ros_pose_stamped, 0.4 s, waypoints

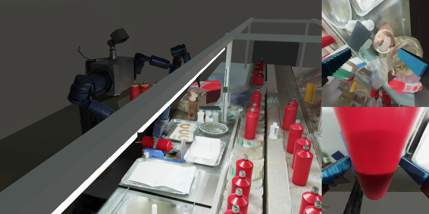R 394 -206 68, -20 0 -98, 0 -100 0, 92. L 466 417 281, 27 13 -95, -88 44 -19, 92. Camera 950 -1677 881, -32 88 -34, 94 34 0
right_pose: {position: {x: 0.3940, y: -0.2056, z: 0.0683}, orientation: {x: 0.995, y: 0.002, z: -0.099, w: 0.001}}
right_gripper: {position: 0.0920}
left_pose: {position: {x: 0.4664, y: 0.4168, z: 0.2807}, orientation: {x: -0.531, y: 0.834, z: -0.017, w: 0.150}}
left_gripper: {position: 0.0916}

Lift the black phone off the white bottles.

right_pose: {position: {x: 0.3944, y: -0.2063, z: 0.0797}, orientation: {x: 0.995, y: 0.002, z: -0.101, w: 0.001}}
left_pose: {position: {x: 0.4768, y: 0.4128, z: 0.2849}, orientation: {x: -0.417, y: 0.895, z: -0.003, w: 0.161}}
